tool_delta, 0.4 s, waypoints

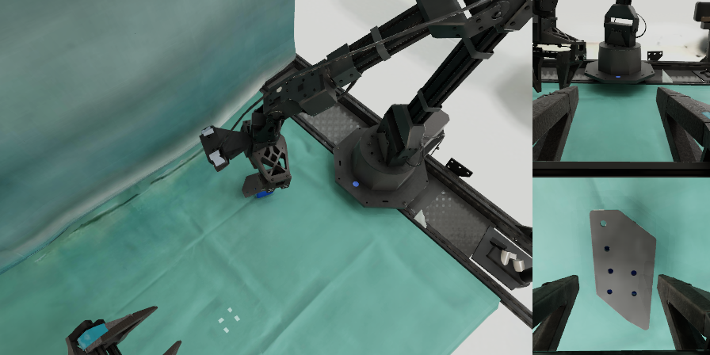R -18 642 334, -15 98 -10, -36 4 93, 55. L -156 517 26, 73 -17 66, 67 -1 -74, 56. Camera 724, -1 89 46, 100 1 0

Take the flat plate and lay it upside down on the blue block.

R502501461498501500501 L500500500501499500501
